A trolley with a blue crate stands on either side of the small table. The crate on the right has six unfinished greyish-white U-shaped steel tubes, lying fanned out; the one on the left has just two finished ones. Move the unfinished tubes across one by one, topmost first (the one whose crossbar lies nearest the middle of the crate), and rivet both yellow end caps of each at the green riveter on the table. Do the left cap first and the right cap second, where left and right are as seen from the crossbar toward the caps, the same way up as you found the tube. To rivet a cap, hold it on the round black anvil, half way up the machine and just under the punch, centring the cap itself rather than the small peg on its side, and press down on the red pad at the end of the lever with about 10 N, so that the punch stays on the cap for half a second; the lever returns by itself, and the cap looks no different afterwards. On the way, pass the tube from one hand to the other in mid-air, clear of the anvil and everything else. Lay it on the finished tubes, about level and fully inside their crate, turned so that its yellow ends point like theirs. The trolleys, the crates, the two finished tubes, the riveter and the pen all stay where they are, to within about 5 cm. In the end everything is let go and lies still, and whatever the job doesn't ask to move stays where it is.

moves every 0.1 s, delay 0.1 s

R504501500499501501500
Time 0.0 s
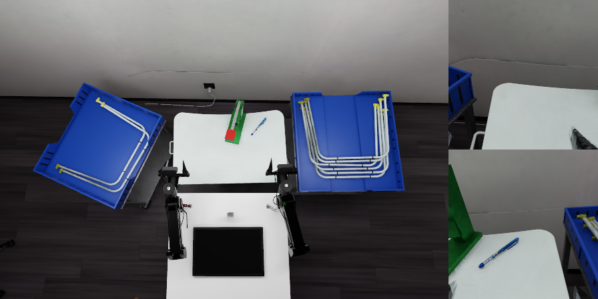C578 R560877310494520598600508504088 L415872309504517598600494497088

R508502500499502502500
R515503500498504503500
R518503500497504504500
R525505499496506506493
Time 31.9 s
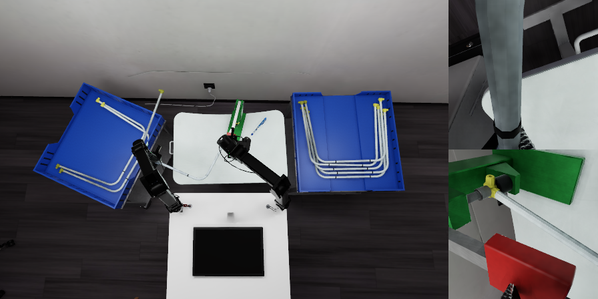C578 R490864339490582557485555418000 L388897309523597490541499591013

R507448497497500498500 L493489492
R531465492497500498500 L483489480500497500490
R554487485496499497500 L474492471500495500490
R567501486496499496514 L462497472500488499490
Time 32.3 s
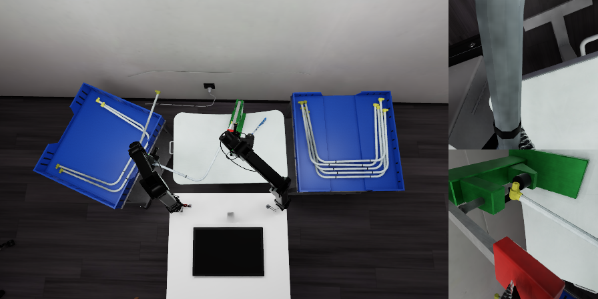C578 R497849338490583555486553417000 L384895304523597491538499592013

R567506488497499497506 L455500479500483499490
R563515488496498497500 L453503492500478499490
R562517489495498497500 L454504502501475499490
R562518490495498497500 L457504508501473498490
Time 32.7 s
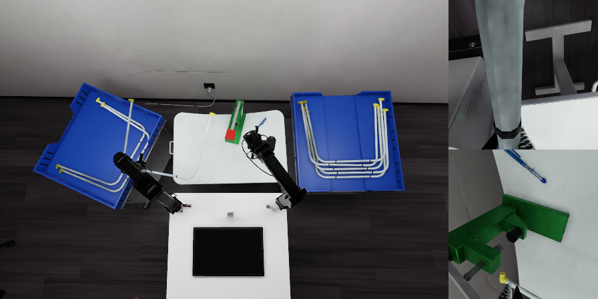C578 R527853334496587548488548413002 L364895297524597497511500599013

R562520490495497496505 L458503510502471498490
R562520490495497496506 L460503511502470498490
R562520491495497496505 L461504511501470498490
R562520491495496496500 L461504511501470498490
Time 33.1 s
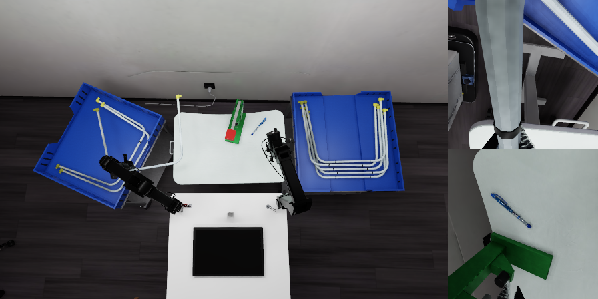C578 R550860331500591542489542410005 L350897299524597506479499598013

R562521490495496495500 L462504511501470499490
R562520490495496495500 L464503512502470499490
R562520490495496495500 L464503513502470499490
R563521491494496495506 L463503514502470499490
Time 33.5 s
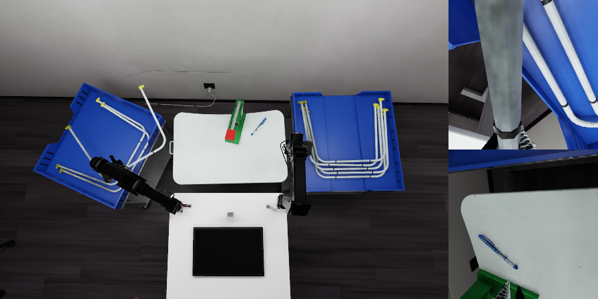C578 R575868327504594535492535407006 L336899302521597514445500584013

R563522491494496495506 L463503514502470500490
R563522491494496496505 L468502514502472500490
R563522491495496496500 L470502514502474500490
R564521492495496495500 L475501512502479501490
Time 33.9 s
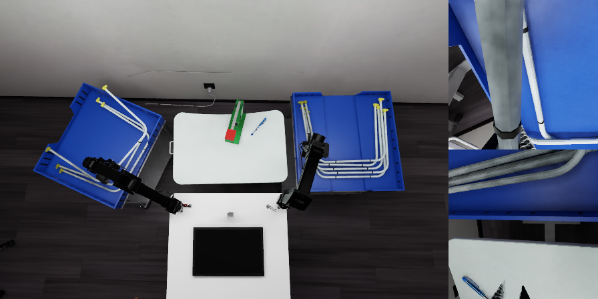C578 R600877324509596526495527404012 L323902306516597520420501560013

R565519493495496494500 L478500510502483501490
R566520492495497494500 L483499508502488501490
R566520491494497494500 L486498506502491501490
R567520491494498494506 L491498503501495502490
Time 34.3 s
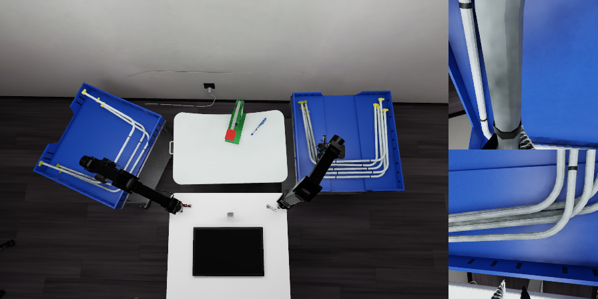C578 R625885321513597519498520402012 L318903309512596523410501543013

R567520491494498494506 L493497502501498502490
R567520489494498494506 L494497501
R567520489494498494500 L494497501
R566520489493498494500 L495497501
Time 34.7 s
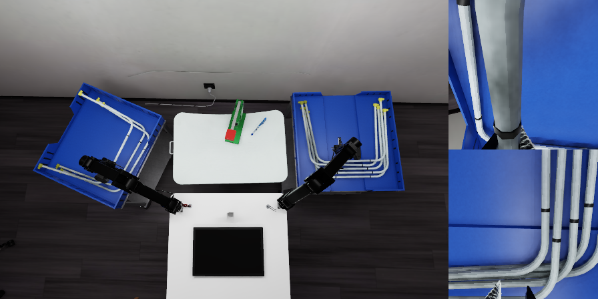C578 R651894319519597512501512401020 L317903310512596524409501540013

R566521489493498494500 L495497501
R564521489493498495500 L495498501
R563521488493499496500 L496498500
R553524489494499497505 L497499500
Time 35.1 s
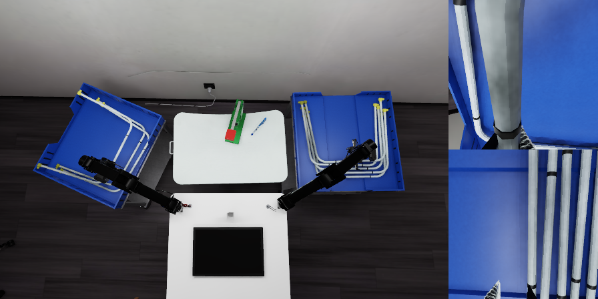C578 R677903316526596506503505400020 L316902310511596524409500540013

R543527490495499497505
R528528494496499499500
R518528497
R509522499
